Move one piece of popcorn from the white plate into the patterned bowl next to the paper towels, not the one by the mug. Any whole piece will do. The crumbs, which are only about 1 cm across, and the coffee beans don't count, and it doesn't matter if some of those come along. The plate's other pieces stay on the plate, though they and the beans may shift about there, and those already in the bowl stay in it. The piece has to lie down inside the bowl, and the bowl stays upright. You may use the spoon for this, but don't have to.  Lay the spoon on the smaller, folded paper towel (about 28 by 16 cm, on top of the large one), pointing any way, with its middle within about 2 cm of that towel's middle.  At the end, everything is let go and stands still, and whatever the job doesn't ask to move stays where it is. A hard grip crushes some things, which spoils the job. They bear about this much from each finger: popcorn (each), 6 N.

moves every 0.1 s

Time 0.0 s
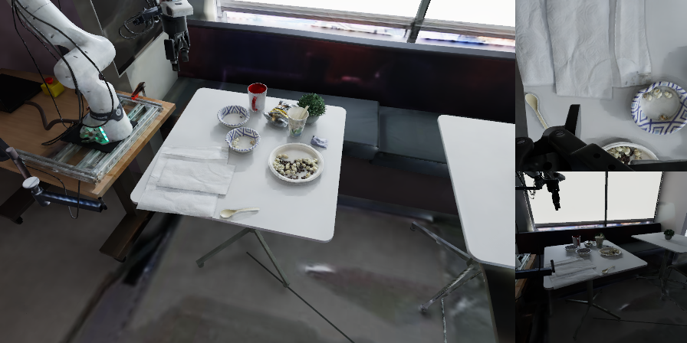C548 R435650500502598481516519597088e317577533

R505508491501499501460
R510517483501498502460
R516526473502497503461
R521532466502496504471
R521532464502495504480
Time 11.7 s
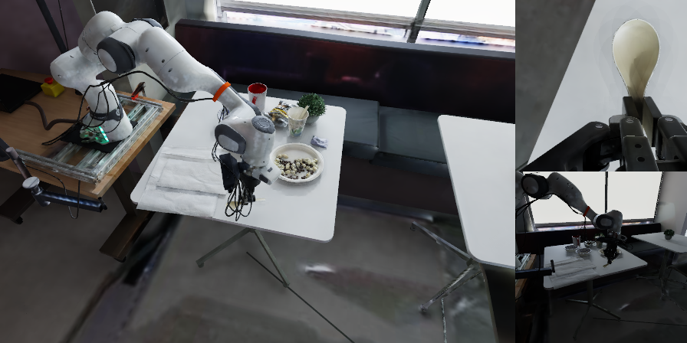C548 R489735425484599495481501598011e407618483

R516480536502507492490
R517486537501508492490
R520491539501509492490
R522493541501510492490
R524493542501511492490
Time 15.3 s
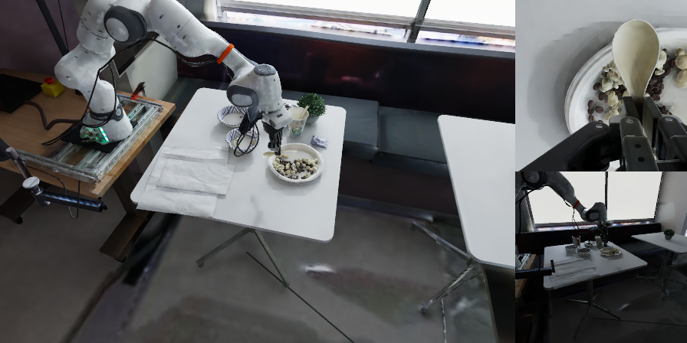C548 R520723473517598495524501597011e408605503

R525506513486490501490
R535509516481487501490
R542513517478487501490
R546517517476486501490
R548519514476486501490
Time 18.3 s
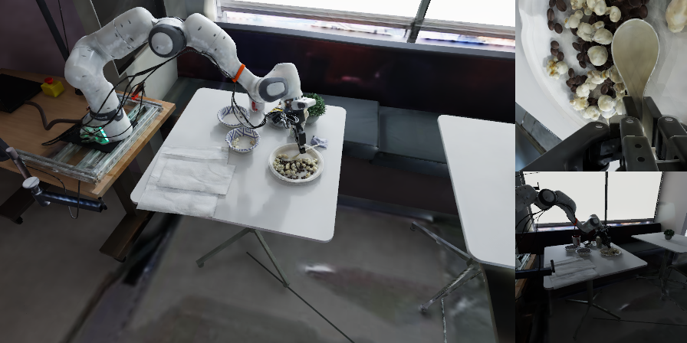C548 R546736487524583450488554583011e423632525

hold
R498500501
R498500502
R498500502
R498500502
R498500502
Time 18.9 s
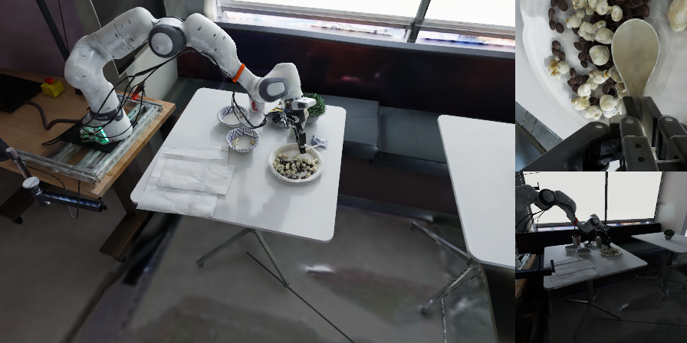C548 R546736487524583450488554583011e423632525

R498500501
R498500500
R498499500
R498499500
R498499500
R498499500
R498499500
R498499500
R496500504501502501490
R493501507502504502490
R490502511503506503490
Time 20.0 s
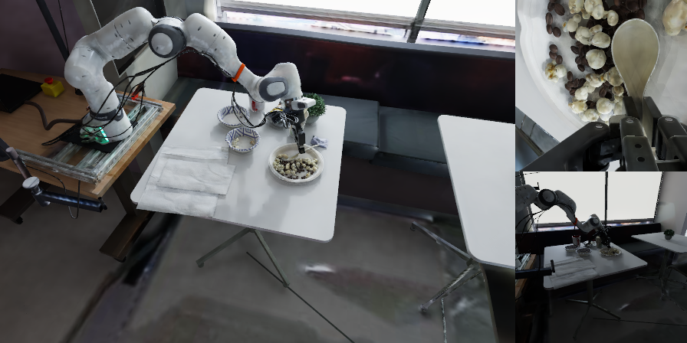C548 R545737488522584450488553584011e423632525

R489502513504508503490
R488502514504508502490
R489502513504507501490
R492501510503506500490
R491502508502505500490
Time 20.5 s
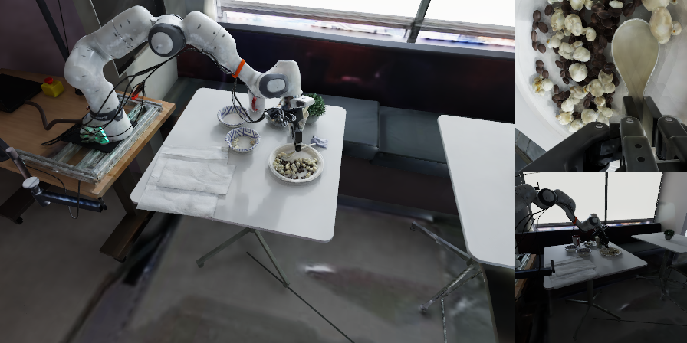C548 R542737491517586451491550586011e423631526

R489501508502504500490
R488501508502504500490
R490501508502504499490
R490500508501504499490
R490500508501503499490
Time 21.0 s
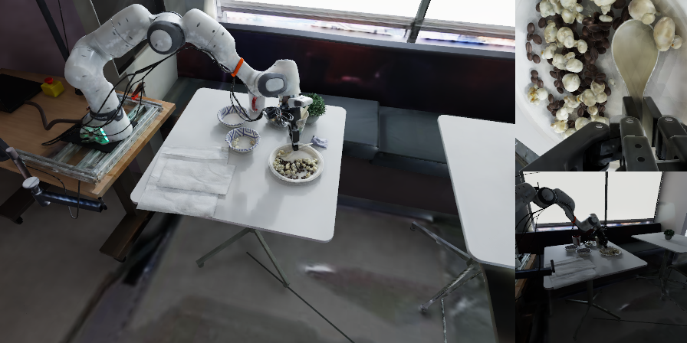C548 R539738493515586452492550586011e422629527

R491500507501503499490
R493500505501503499490
R496499503501503498490
R498499502501503498490
R499499502501503498490
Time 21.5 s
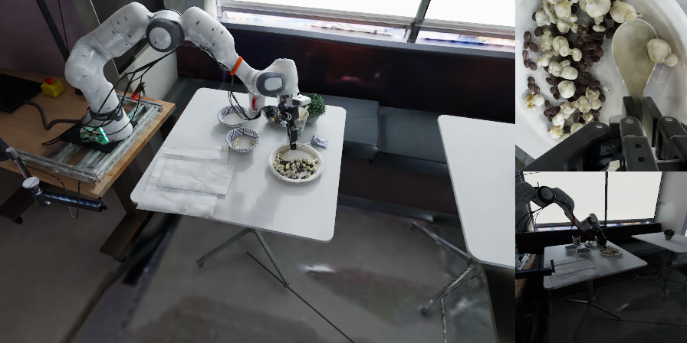C548 R537738494514587452492549587011e422627527

R500500502501502498490
R500500502
hold
hold
R501501501
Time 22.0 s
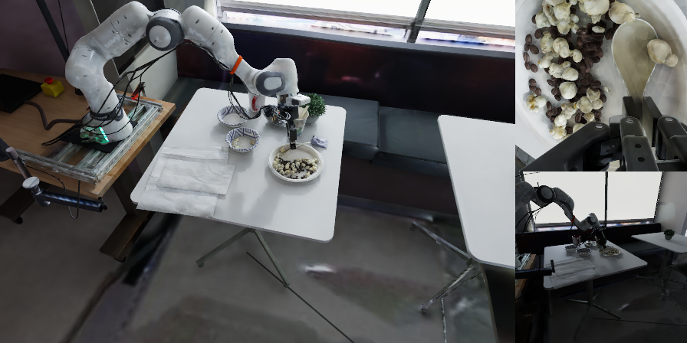C548 R537737494514587452494549587011e421626528

R501502501
hold
hold
hold
hold
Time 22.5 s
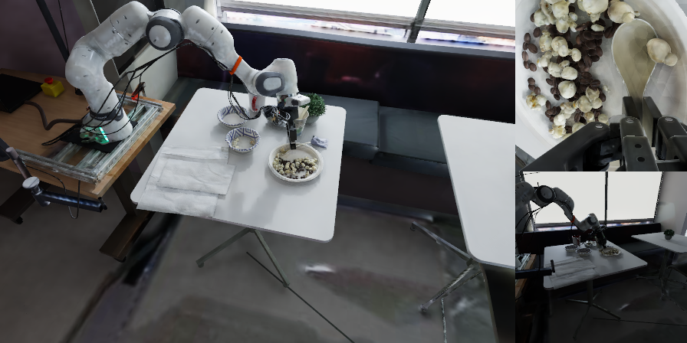C548 R537737495515587453494549587011e421626528

hold
hold
hold
hold
hold
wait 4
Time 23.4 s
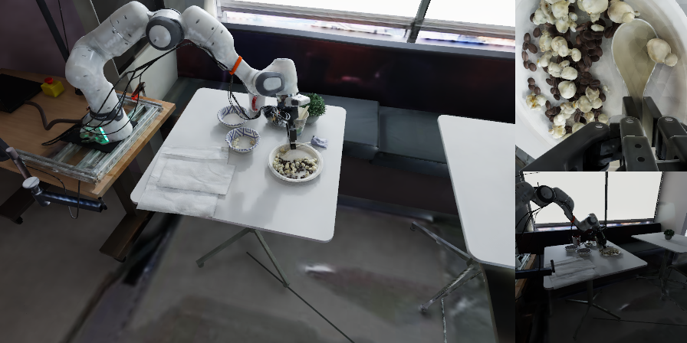C548 R537738495515587453494549587011e421626528

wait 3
R501500501
R502500503500498500490
R502500505500496500490
R503500507500494500490
R502501507500493501490
R501500506500493501490
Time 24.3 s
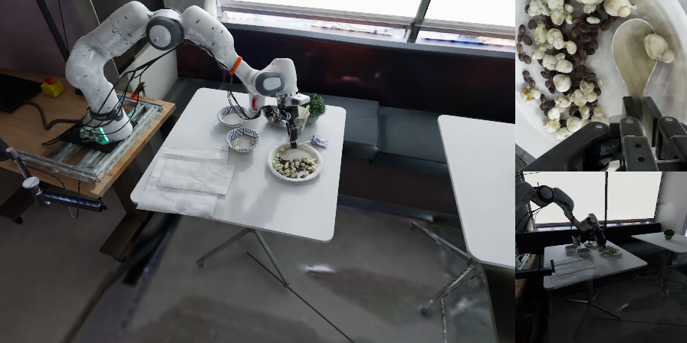C548 R538738497517587454492548587011e421626528

R500500504500494501490
R499499502500496501490
R499499501500497501490
R498499501500497501490
R498499501500497501490
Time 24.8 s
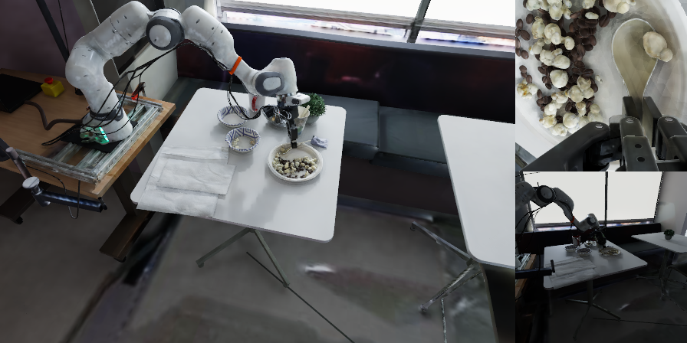C548 R538738497518587454490548587011e421626529

hold
hold
hold
hold
R500499498
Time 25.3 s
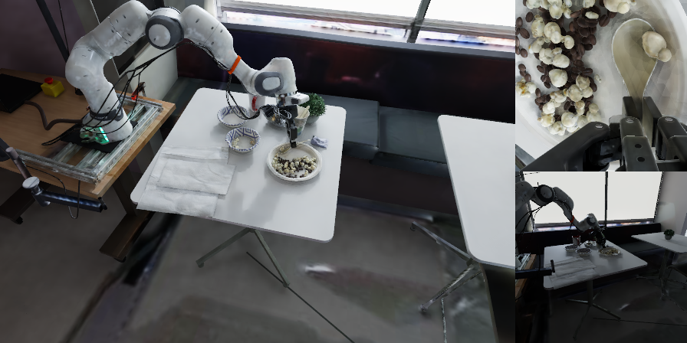C548 R537738498518587455488548587011e421625528

R501499498
R501499498
R502499499
R502499499
R502499499
R502499499
R502499499
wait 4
R502500500502500501490
R502500500504501502490
R502500500507502503490
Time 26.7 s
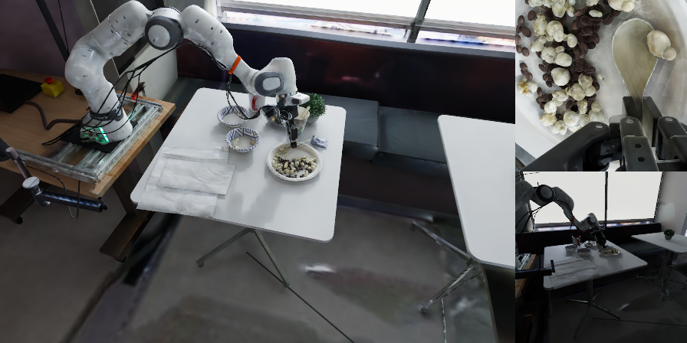C548 R538737497518588456487547588011e421625527

R501501501510502504490
R500502501511503505490
R499502502511503505490
R499503503511503506490
R499504505512503506490
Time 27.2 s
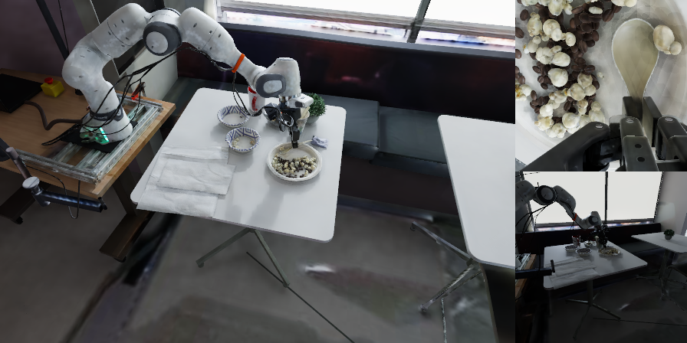C548 R539737497514593467487535593011e421626521

R500505505511503506490
R501506504510503505490
R501508504507503504490
R500510504505502503490
R500511505503502503490
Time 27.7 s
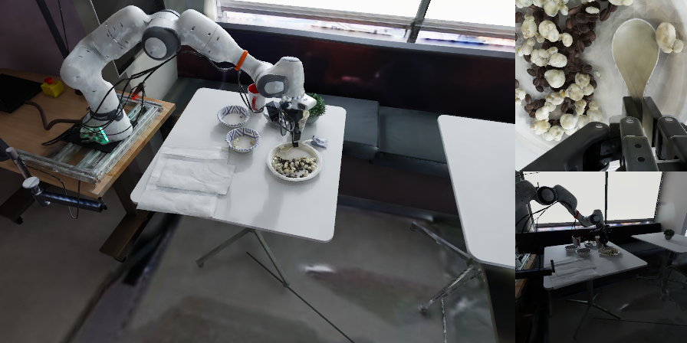C548 R539735497511596475488526596011e422626517

R499511505502502503490
R499510504502502502490
R500508503
R500505501
hold
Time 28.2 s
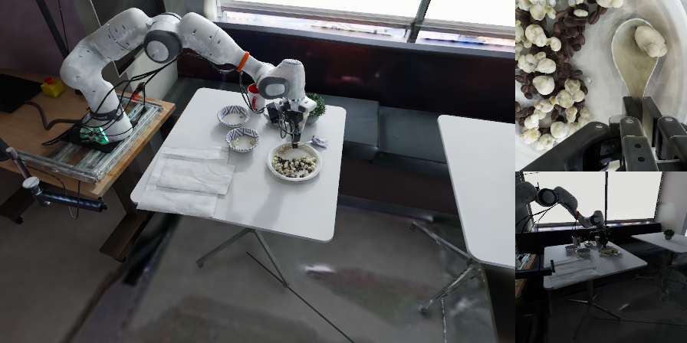C548 R539738498509597477489524596011e422629517

hold
hold
hold
hold
R500497499502499502490
R500494499505498503490
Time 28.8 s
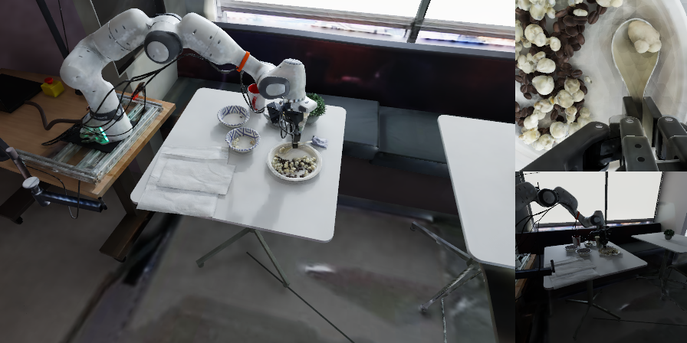C548 R539738498508597478488523597011e423629517

R501490499509498505490
R502487498512498506490
R499484498514498508490
R497482499515498508490
R488483504513498508490
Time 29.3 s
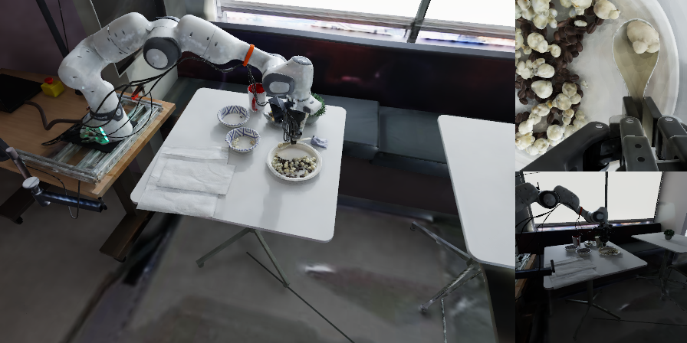C548 R536732499498600492484507598011e423631513

R479484509511499507490
R468489513508500505490
R458491516505501505490
R455491514503501504490
R450490514
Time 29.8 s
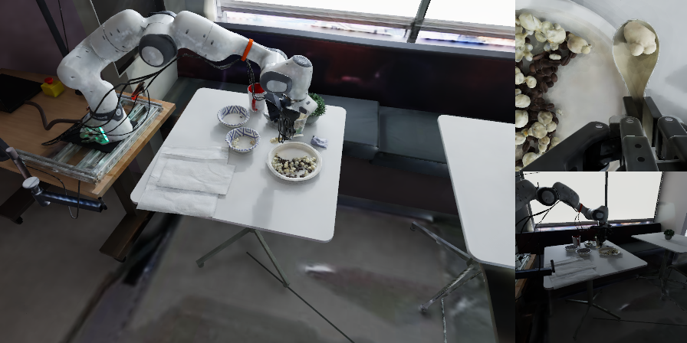C548 R527730503490600501483497599011e420625510

R447490514
R447492513
R443494513500504495490
R442495513500506492490
R451495509500506492490
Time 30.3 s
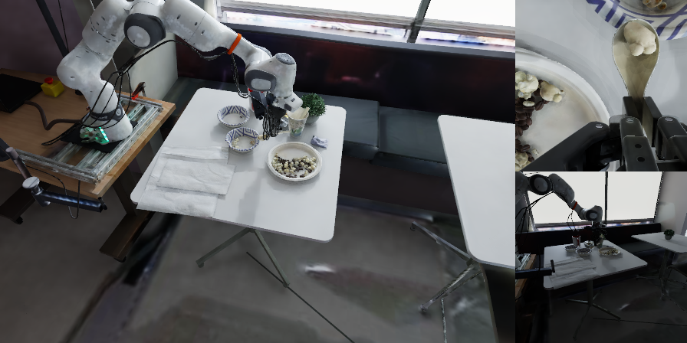C548 R514730508492600502483496599011e413610511

R454496507500506487490
R459496505499507482490
R461496504500507477490
R461495504500507474490
R463491503501506473490
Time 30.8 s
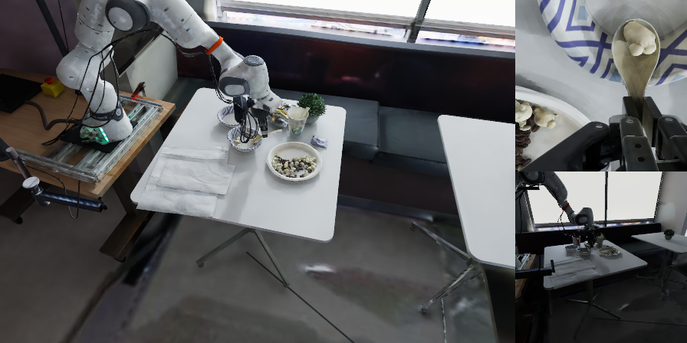C548 R507733509516599502488500599011e404598511

R465488503502504472490
R468484503503503472490
R471483503503502473490
R476483502502501480490
R479483502501500481490
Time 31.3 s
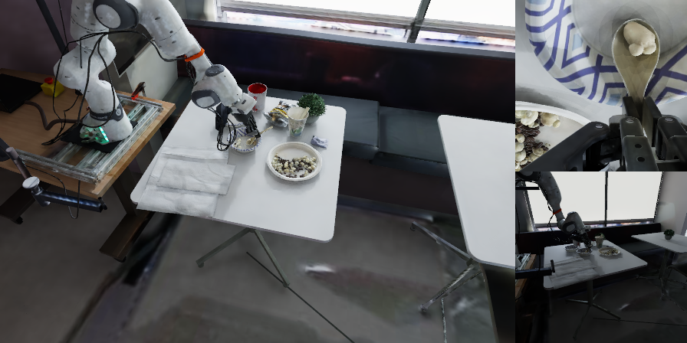C548 R500732509546589504492499600011e399594506

R483482503501499480490
R485483504501499482490
R485487505501498483490
R487489505501498483490
R491490506501498487490
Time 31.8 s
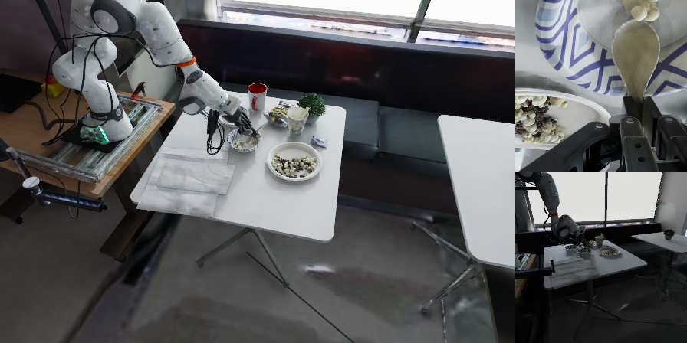C548 R497729508562578504493501600011e400596502

R493492507501498492490
R495492508501498495490
R497490508501498496490
R497489508501498496490
R497490507501498496490
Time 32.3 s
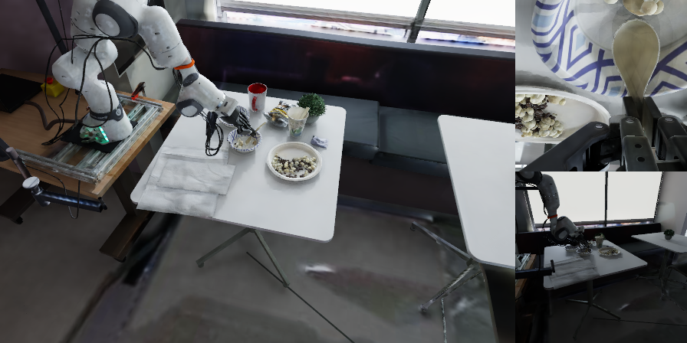C548 R497728508565576505492500600011e401597501

R495492505501498497490
R495495503
R496496501
R498497501
R500497501
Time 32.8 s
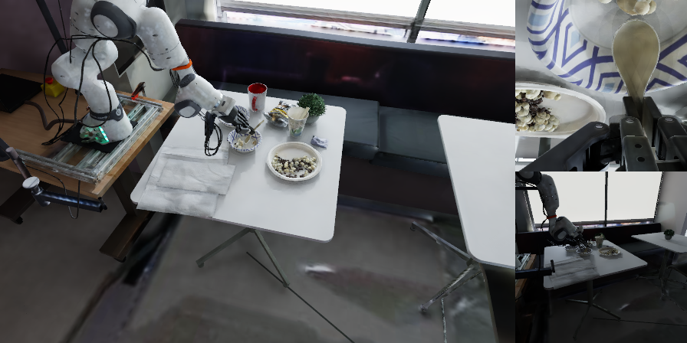C548 R495727509567574506491500600011e400597500

R500497501
R500497500
hold
hold
hold
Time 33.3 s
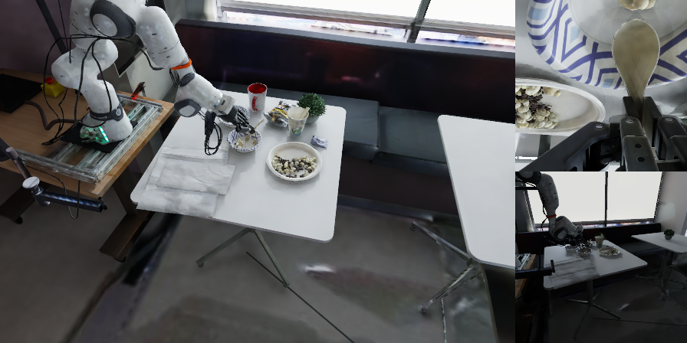C548 R496726509567574506491500600011e399596500

hold
hold
hold
hold
R500495500499500505490
R501489500499500510490
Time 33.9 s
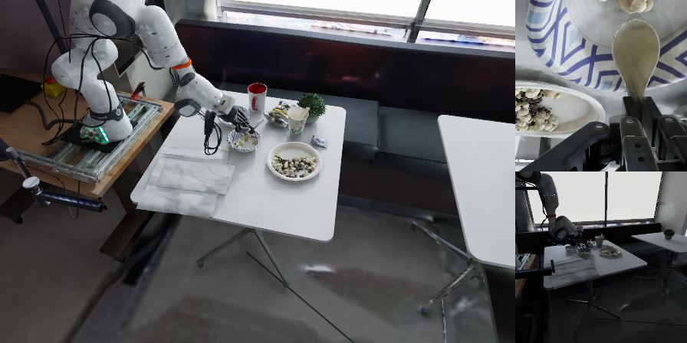C548 R495727510565576506491500600011e398595501

R499480497498500516490
R498472495498501520490
R488473486498502522490
R478478478498503523490
R469490471499504521490
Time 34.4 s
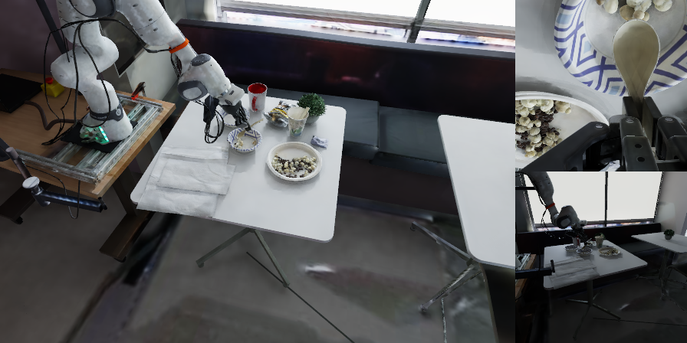C548 R490720505542591503492500600011e386584505

R466499468500504518490
R466505470501504516490
R477506480501503511490
R477506482501501511490
R475506482501501511490
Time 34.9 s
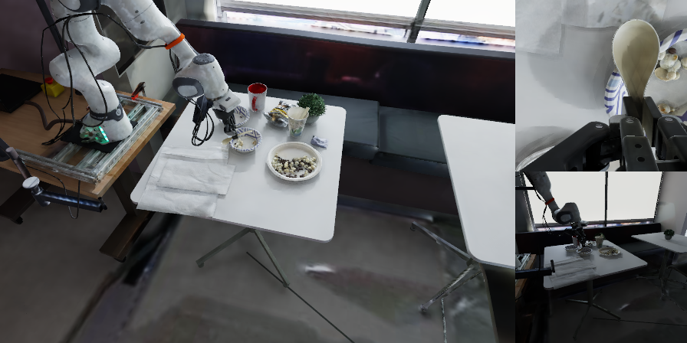C548 R477722494523597500499500600011e380581505

R470506477501501513490
R478504480501500509490
R478504478501500510490
R476505477501500511490
R472506474502501512490
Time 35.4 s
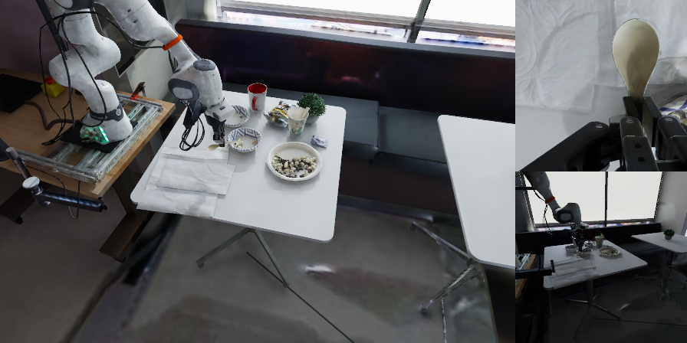C548 R464725486507600500504500600011e377580504

R481503478501500509490
R482504476501499509490
R480506475501499510490
R476509472501499512490
R485507478501498508490
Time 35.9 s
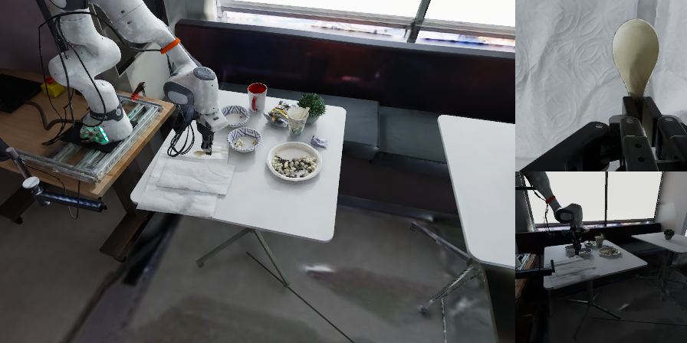C548 R451727476492600500508501600011e376580502

R486511478502498507490
R485516477502498508490
R483520476502498508490
R486524476503497507490
R490526480503497505490
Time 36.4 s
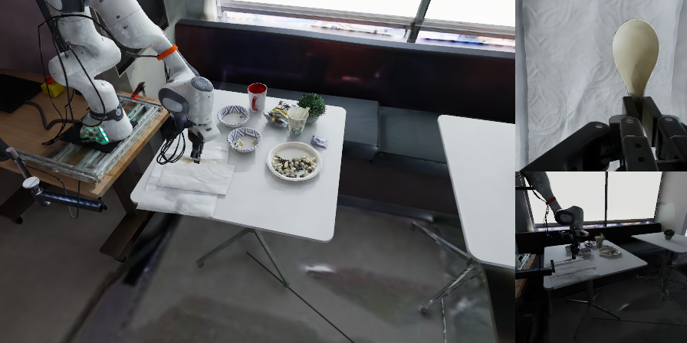C548 R441730469483598499510502599011e376581500

R495525483503497504490
R499522487503496503490
R504520490503496502490
R506519492503496501490
R507518493503496500490
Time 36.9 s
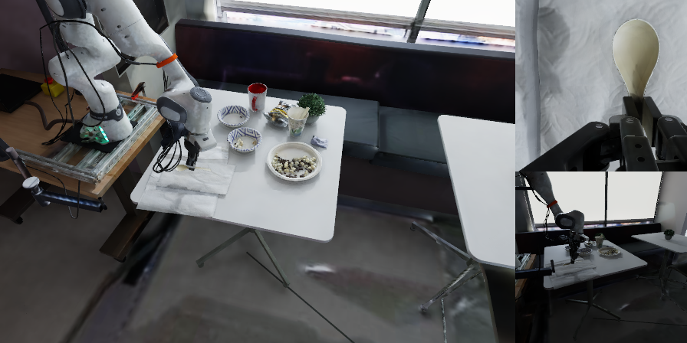C548 R436736465477597500510502599011e379583496

R508517493503496500490
R509516493502496500490
R511517494502496499490
R512518496502497499490
R513517497502497498490
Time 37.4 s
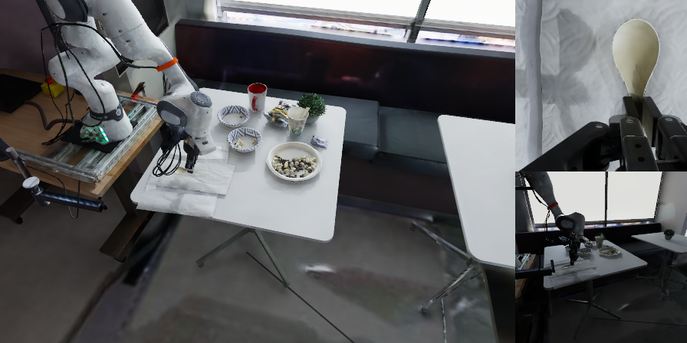C548 R434739464476597501509501600011e380585494

R514515497502497498490
R515512497502497498490
R515511496501497497490
R515510497501497497490
R514510497501497497490
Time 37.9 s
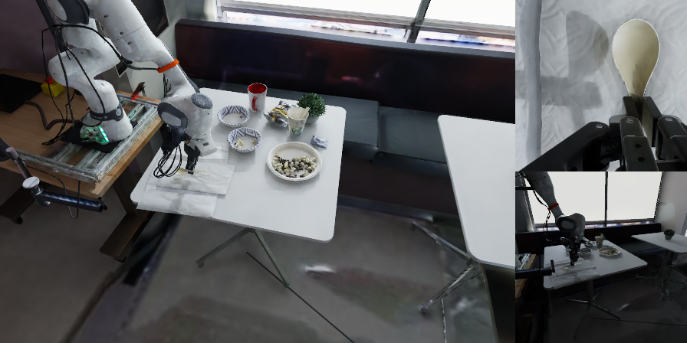C548 R435740463476597501509501600011e381586493

R513510498502497498490
R509508499501498498490
R506505499
R502502500
hold
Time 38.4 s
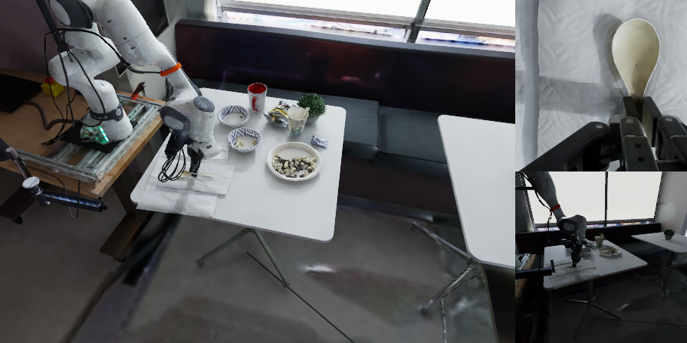C548 R438742463477597502507500600011e384588491

hold
hold
R499499501500500500525
R499499501500500500525
R499499501500500500524
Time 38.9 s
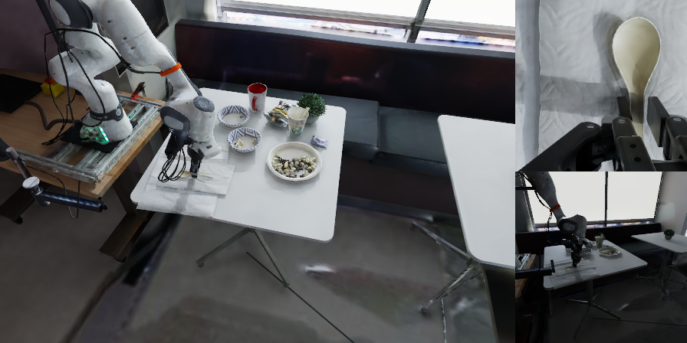C548 R438742463478598501507500600025e384588491

R498499502500500501515
R498499502500500501506
R498499502
R498499501
R498499501
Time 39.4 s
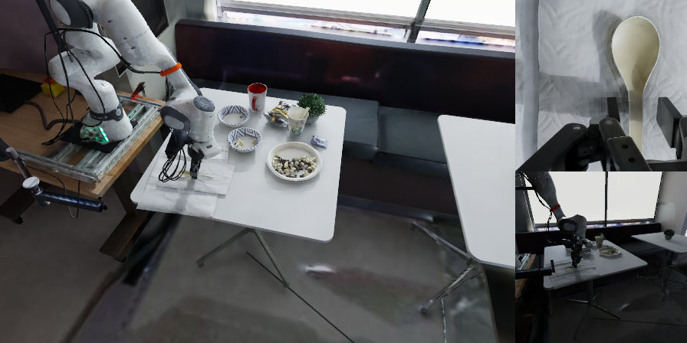C548 R438742463478598501506500600035e383587492

R498499501
R498499501
R498499501
R498499501
R498492501
R498484501
R499461500
R500440500
R501422501
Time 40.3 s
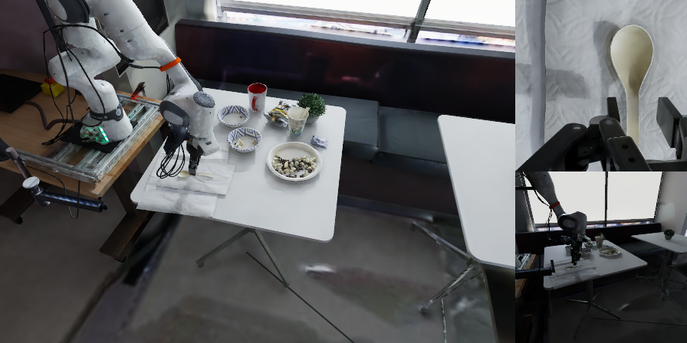C548 R438735463476597502507500600035e380584495

R500414501
R499435502
R497460501
R496483502
R495496503
